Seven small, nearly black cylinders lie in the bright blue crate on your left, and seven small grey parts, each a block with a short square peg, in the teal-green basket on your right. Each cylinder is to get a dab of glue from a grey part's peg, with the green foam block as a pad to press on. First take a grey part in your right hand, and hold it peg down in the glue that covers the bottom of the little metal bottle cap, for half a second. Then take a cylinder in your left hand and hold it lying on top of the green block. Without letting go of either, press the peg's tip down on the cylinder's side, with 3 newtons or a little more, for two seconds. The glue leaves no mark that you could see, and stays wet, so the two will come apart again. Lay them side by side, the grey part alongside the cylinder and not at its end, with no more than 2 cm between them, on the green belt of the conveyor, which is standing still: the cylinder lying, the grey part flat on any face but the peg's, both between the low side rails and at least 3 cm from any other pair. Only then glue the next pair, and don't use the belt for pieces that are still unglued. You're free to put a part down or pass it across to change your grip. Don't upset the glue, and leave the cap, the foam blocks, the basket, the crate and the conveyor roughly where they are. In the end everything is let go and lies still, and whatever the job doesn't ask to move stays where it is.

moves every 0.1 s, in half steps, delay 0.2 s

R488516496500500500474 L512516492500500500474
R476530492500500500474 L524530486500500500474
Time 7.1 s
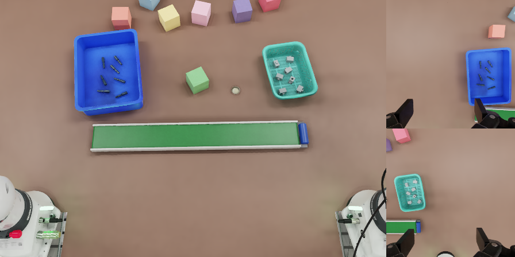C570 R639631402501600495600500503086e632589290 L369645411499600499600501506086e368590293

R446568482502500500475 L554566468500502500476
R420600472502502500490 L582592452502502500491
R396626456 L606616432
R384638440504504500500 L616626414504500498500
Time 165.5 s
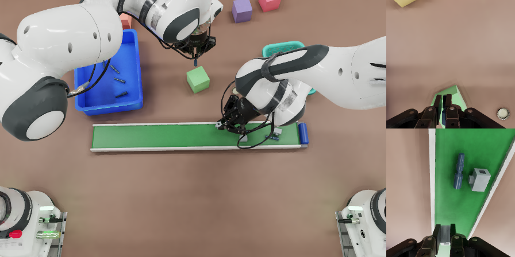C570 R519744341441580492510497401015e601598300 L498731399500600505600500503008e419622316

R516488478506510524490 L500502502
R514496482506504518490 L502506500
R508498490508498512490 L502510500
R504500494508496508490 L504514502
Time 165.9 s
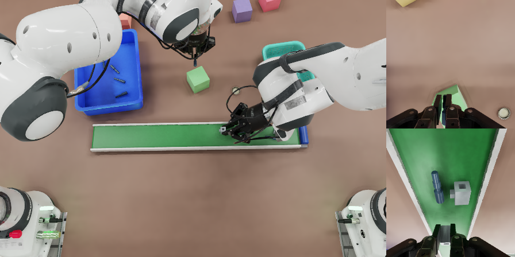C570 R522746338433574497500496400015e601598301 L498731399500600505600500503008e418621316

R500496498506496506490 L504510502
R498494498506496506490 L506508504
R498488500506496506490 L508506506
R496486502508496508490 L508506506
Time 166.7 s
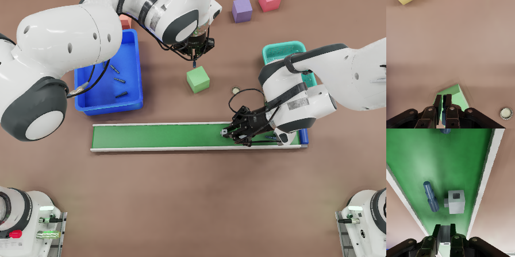C570 R522748337430572499500498400015e601599302 L497732399499600505600500503008e418621316

R502490498 L506504504
R502490496 L504504502
R502492496 L504504502
R502490498 L504504502
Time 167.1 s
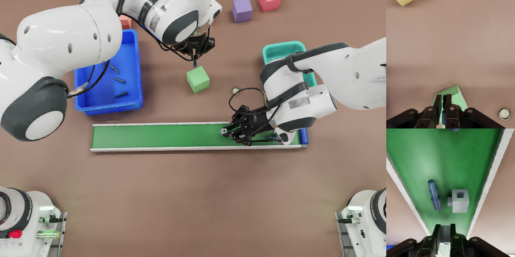C570 R522748337430571499501499400015e601599302 L498732399500600505600500503008e418621316

R502490498 L504504502
R502490498 L504504502
R502494498 L504504502
R500496498 L504502502
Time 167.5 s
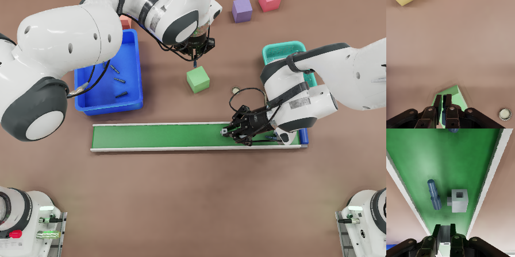C570 R522747337430571499501500400015e602598301 L498732399500600505600500503008e419622316

L504500502
L504498502
R498504498 L504498502
R498504498
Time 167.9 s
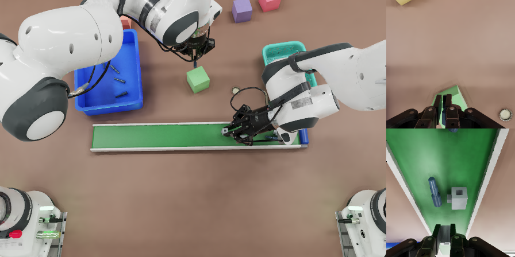C570 R523746337430571499501500400015e602598301 L498733399500600505600500503008e419622316

R498504498
hold
hold
hold
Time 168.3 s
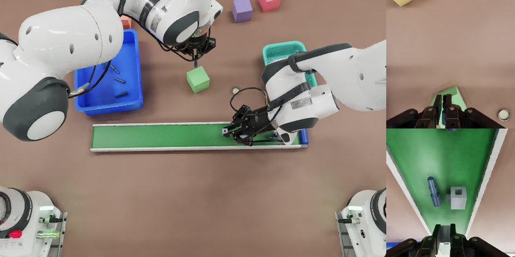C570 R523746336429571499501500400015e602598300 L499733399500600506600500502008e419622316

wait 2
R498506500
R496508500
R494512498
R492518496
R490520496
R490524498
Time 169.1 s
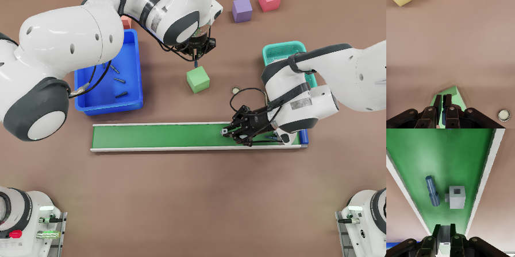C570 R522746336429571499501500400015e602598300 L499733399500600506600500502008e419622316

R490524502
R490524506
R490522508
R490520510
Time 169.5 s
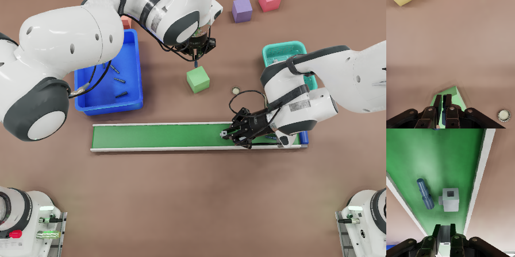C570 R522747335430571499500498400015e601598301 L499733399500600505600500503008e419622316

R490518510502496500517
R490516510504496502517
R490514510504496502517
R492514510504496500509
